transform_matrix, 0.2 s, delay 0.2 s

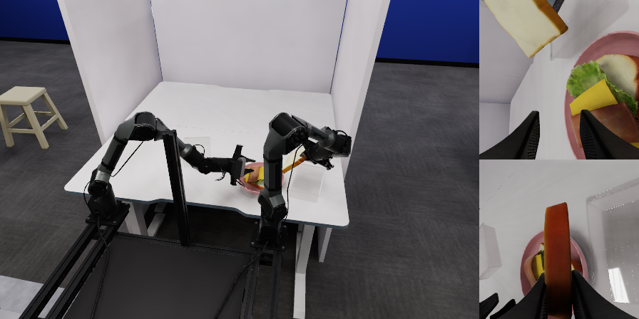R 282 -407 191, 60 46 -66, -13 -75 -65, 17. L 266 -198 126, 58 -74 -35, -43 9 -90, 33. Camera -754 -336 912, 79 14 -59, 18 -98 0
right matrix: 0.790 -0.134 0.598 0.282 -0.476 -0.749 0.461 -0.407 0.385 -0.649 -0.656 0.191; gripper: 0.017
left matrix: -0.691 -0.432 0.580 0.266 -0.672 0.086 -0.736 -0.198 0.268 -0.898 -0.350 0.126; gripper: 0.033

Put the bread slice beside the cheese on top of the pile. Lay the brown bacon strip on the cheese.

right matrix: 0.790 -0.135 0.598 0.282 -0.478 -0.747 0.462 -0.407 0.384 -0.651 -0.655 0.191; gripper: 0.016
left matrix: -0.690 -0.428 0.584 0.258 -0.669 0.070 -0.740 -0.193 0.275 -0.901 -0.335 0.149; gripper: 0.035
